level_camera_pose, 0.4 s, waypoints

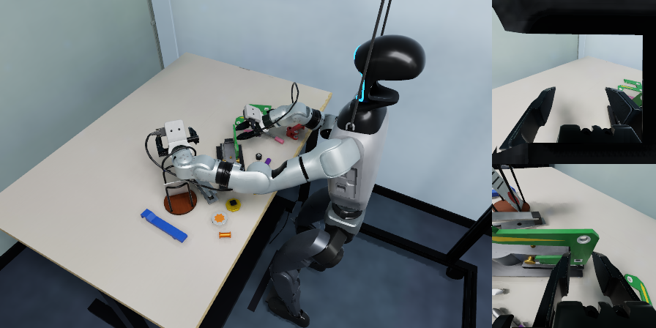R -24 754 858, -88 47 1, -10 -21 97, 32. L -203 640 731, -31 14 94, 95 0 31, 82. Camera 843, 0 73 69, 100 -1 0
R494688464412547501490479597032 L449660433469514594595500531082

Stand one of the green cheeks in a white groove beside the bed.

R495690464413549500490481598000
